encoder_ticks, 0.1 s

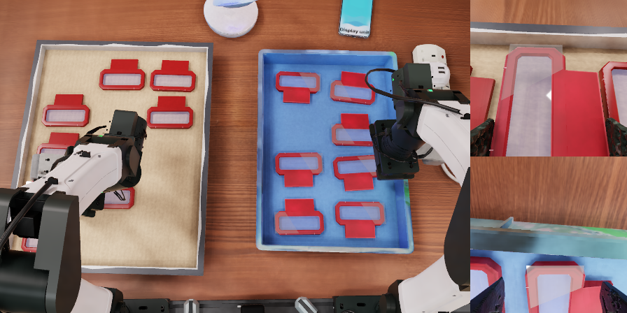R joints -2 102 60 -48 -1 85, 290 -261 36, -2 2 -100, -100 -4 1, 64. L joints -8 97 43 -43 -51 -99, 241 350 62, 2 77 -63, 100 -3 0, 70. Camera 35 22 888, 30 0 -95, -1 -100 -1
2025,3209,2727,1496,2033,3013,64,1956,3152,2541,1562,1470,923,70

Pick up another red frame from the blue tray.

2026,3218,2703,1523,2033,3013,63,1958,3155,2523,1581,1476,937,55
